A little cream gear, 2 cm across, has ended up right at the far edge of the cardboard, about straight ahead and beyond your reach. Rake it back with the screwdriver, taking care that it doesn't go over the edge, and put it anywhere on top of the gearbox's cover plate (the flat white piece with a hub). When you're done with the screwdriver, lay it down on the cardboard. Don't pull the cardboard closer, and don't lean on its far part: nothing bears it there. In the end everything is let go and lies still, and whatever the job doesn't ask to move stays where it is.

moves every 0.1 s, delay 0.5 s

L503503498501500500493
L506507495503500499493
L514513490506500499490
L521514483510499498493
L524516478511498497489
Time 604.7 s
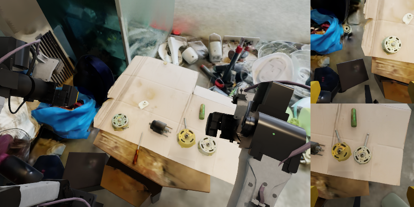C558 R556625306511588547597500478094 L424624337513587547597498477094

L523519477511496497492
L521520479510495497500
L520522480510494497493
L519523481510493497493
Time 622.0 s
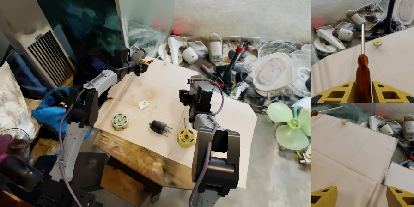C558 R540676380489546588599500512051 L490685431568542560567499425017

R491492508504496499500 L502492506504504497500
R492493508503497499500 L502494505503504497500
R492495507502497499500 L502493505503504498500
R493495507502497499500 L502490504503504498500
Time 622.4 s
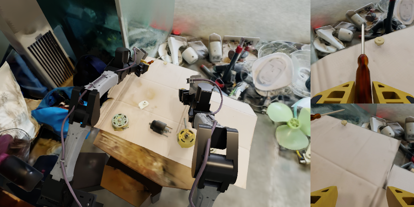C558 R540678382488545589599501513051 L490688432568541560566500425018

R493495507502497499500 L501487503504504497500
R493494507502497499500 L501486502504504497500
R493494507502497499500 L501487502504504497500
R493495507502497499500 L501488501503504498500
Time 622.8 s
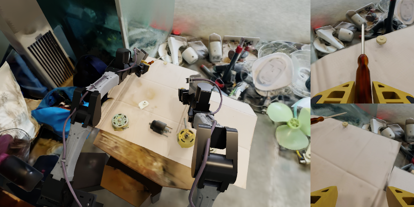C558 R539677382488544589599500513051 L490690433568541560566500425018

R493495507502497499500 L501488501503504498500
R493495507502497499500 L501488501503504498500
R493495507502497499500 L501488501503504498500
R493495507502497499500 L501488501503504498500
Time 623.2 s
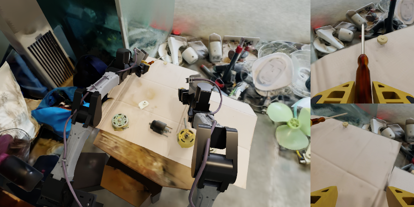C558 R539677383488544589599500513051 L491690434568541561566500425018

R494497505502497500500 L500489501503503498500
R496499502 L499492501502502498500
R498500501 L499496501
R499499501 L500496501
R499498501 L500496501
R499498501 L500496501
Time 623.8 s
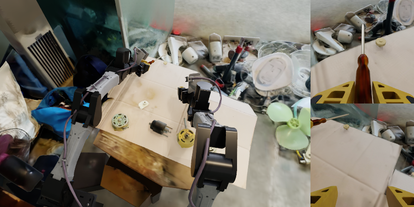C558 R538676384487543590599499515051 L491688434570539560565501424018

R499498501 L500496501
R499498501 L500496501
L500497501
L500496501
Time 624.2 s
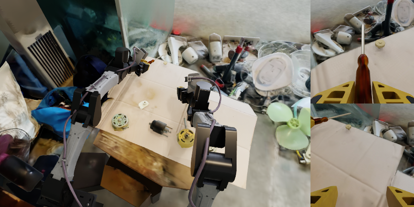C558 R537676384486543589599500516051 L491688434571539559564500423018

L500497501
L500497501
L500497501
L500497501
L500497501
L500497501
L500498501
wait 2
L499500500499500501500
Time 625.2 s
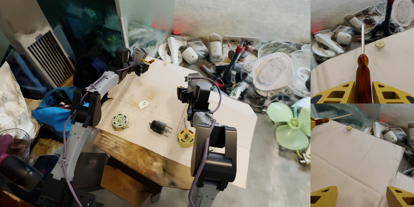C558 R537676384485542590599500516051 L491688434571538559564500423018

L499502499
L498507497498501502500
L497512494497502504500
L497515493496502505500
L498515493496502505500
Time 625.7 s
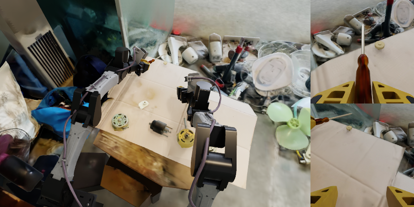C558 R537676384485542590599500516051 L491687434571538559564501423018

L499513494496500505500
L501511495497499504500
L503509495498500504500
L505509494498501504500
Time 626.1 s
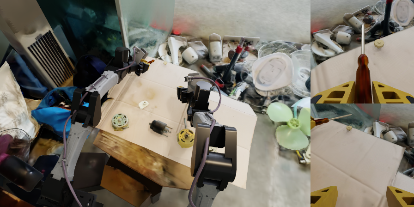C558 R537676384485542590599500516051 L491689433571541558563500422018

L507508492499503503500
L509505491500505502500
L510505489500507502500
L512505486499509501500
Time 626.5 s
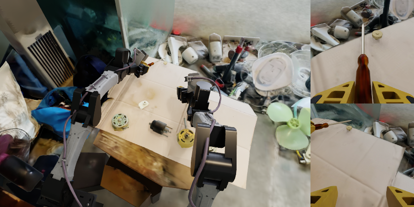C558 R537676384485542590599500516051 L490691432570544556562500422018

L514505485499510501500
L515504485500510501500
L515503485501510500500
L516503483500511500500
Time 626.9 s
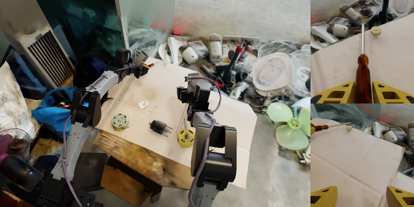C558 R537676384485542590599500516051 L490692431571545554560501420018

L516505482499511500500
L517505481499511500500
L517504481500511500500
L517504480500511500500
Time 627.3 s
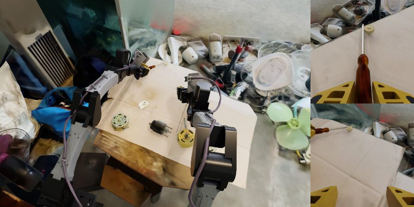C558 R537676384485542590599500516051 L492692428575545549554501416018

L517505479499512500500
L518506477499512500500
L518505478499512500500
L518505478500512500500
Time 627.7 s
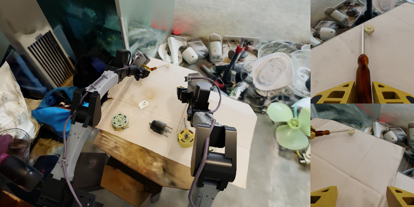C558 R537676384485542590599500516051 L494692425579545543547501412018

L518505477499512500500
L518504478500512500500
L517504478500512499500
L517502478500512499500
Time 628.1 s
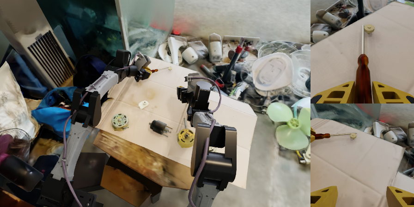C558 R537676384485542590599500516051 L495693422582544536540502408018

L516503478500512499500
L516503478500511499500
L516502478501511499500
L516503476499512499500
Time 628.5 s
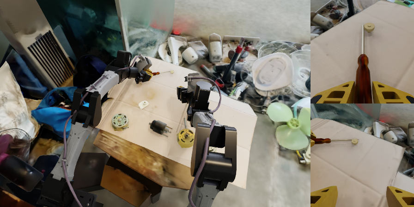C558 R537676384485542590599500516051 L497694418585544529532501405018

L514504477498511499500
L514502481500509499500
L513499488501506498500
L512499492500503499500
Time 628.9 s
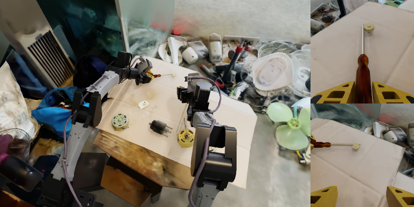C558 R537676384485542590599500516051 L499693415587543523524503403018

L511497495499502498500
L510495496499501497500
L509490498499502494500
L508488497498502493500
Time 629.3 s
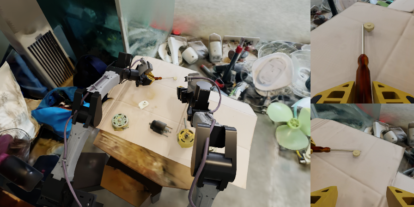C558 R537676384485542590599500516051 L499694411589543517518502402018

L507490495496503493500
L506492494496503494500
L506496494496502496500
L506499494496502497500
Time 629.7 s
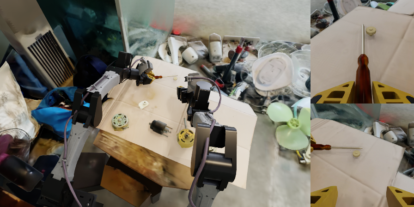C558 R537676384485542590599500516051 L500692413590540519518505402018

L505502493496501499500
L504502493496501499500
L504503493496501500500
L504504493495501500500
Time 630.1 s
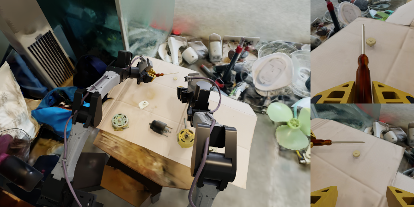C558 R537676384485542590599500516051 L501688413592534517517505402018

L504504493496502500500
L504504493496502500500
L504503494497501500500
L504503494497501500500
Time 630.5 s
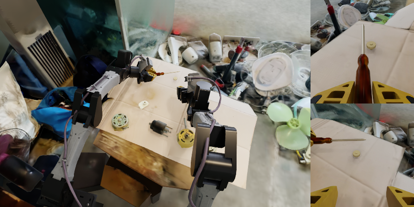C558 R537676384485542590599500516051 L502688413593533517517505402018

L504503494497501500500
L504503494497501500500
L504503494497501500500
L504503494497501500500
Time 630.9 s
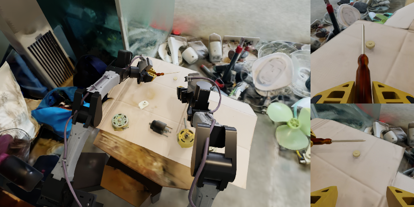C558 R537676384485542590599500516051 L502688413593533517516504401018

L504504494497501500500
L503504495497501500500
L502504496497501500500
L501504496
L501503496
L501503496
L502503496
L502503496
L501503497
L501503497
L501503497
L500499497
L498495496
L493484496
L489473496
L478463493500498500500
L469452491503495500500
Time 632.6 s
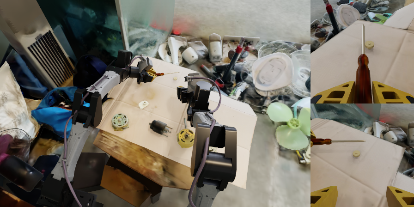C558 R537676384485542590599500516051 L502688412593533516516503401018

L474449494506496499500
R498502504498501500500 L472454491506494500500
R497504508496502500500 L469469484504491501500
R496505509495503499500 L468483480501490503500
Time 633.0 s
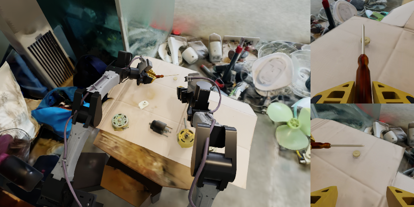C558 R537676384485542590599500516051 L500690410592536513516495401018

R494508513493504499500 L464487480499487503500
R494511518490507499500 L461487481500486504500
R494511522489508499500 L459487479499485504500
R498508516493508500500 L470485487501488503500
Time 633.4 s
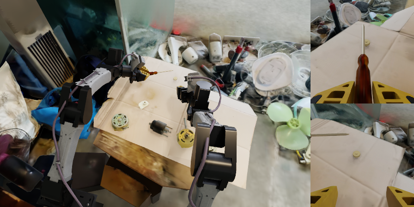C558 R536676385485543589599500517051 L491680406592534520521500402018

R498509519492509500500 L470487486501488503500
R497513523489510500500 L467491482500487503500
R494514526488510499500 L464494479499486503500
R493515528490510499500 L463498483500486503500
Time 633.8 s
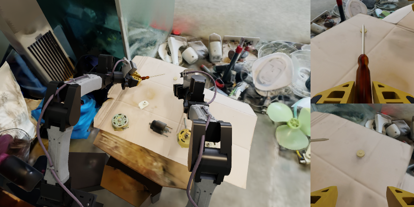C558 R532679391487552584599500516051 L480681398588538529532498405018

R495516529491510499500 L466503484501487503500
R501516526494509500500 L475513488500490503500
R504516520497508500500 L484519493499493503500
R506512510498506500500 L491512497500495502500
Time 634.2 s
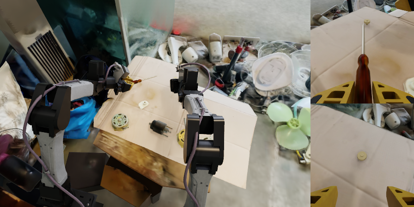C558 R529682398491562578599500511051 L471681392584540538542498409018

R505508505498505500500 L493516498499496502500
R504506503499504500500 L494523497497496502500
R504505503499504500500 L494528496496497502500
R503507501499503500500 L494526495495497502500
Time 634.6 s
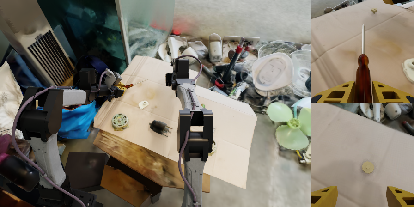C558 R526687407496568573600500506051 L463685389579541546550500413018

R503506500499503500500 L494523495496497501500
R503506499498503500500 L494519497497497501500
R503506499498503500500 L495520496497497501500
R503505499499503500500 L494520495496497501500
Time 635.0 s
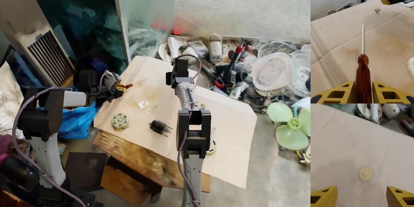C558 R527688409497568573600500504051 L463687389579540547551503414018

R503505498499503500500 L494520495496497502500
R503506498498503500500 L494519496496497502500
R503506498498503500500 L494518496496497502500
R503506498498503500500 L495516496497497502500
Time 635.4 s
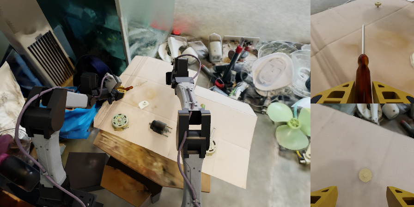C558 R527688409497568573600500504051 L463691389579539548551503414018

R503505498498503500500 L495514497497498501500
R503506498498503500500 L495512496497498501500
R503505498499503500500 L495512496497498501500
R503505498499503500500 L495509496497498501500
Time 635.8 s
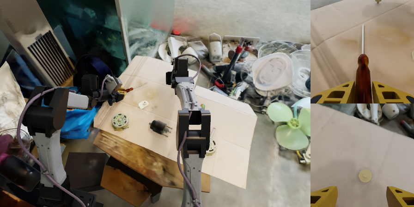C558 R527688409497568573600500504051 L463693389578540547551502414018

R503506498498503500500 L495509496497498501500
R503506498498503500500 L495509496497498501500
R503506498498503500500 L495509496497498501500
R503505498499503500500 L495509496497498501500
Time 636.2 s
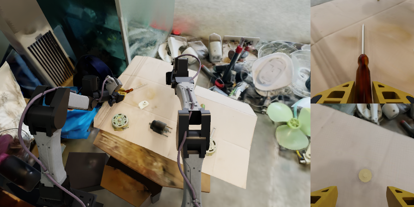C558 R527688409497568573600500504051 L463694389578540547551502414018

R503506498499503500500 L495509496497498501500
R503506498498503500500 L495509497497498501500
R502506497498503500500 L497507498
R502506498498503500500 L498505499
R502506498498503500500 L499504499
R503506498498503500500 L499504499
R503506498498503500500 L499504499
R503506498498503500500 L499504499
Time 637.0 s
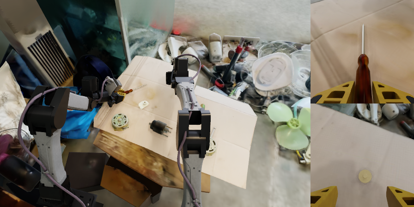C558 R527688409497568574600500504051 L462696388578541548552501414018

R503506498498503500500 L499504499
R503506498498503500500 L499503499
R502505498 L499502499
R501503499
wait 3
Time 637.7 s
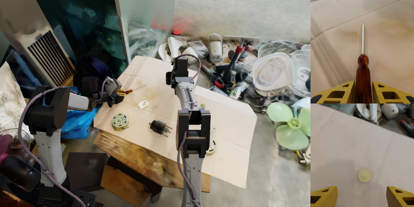C558 R527689409498568573600499503051 L461696388577542548552501415018

hold
hold
R500503501 L500501499500500500514
R500504502
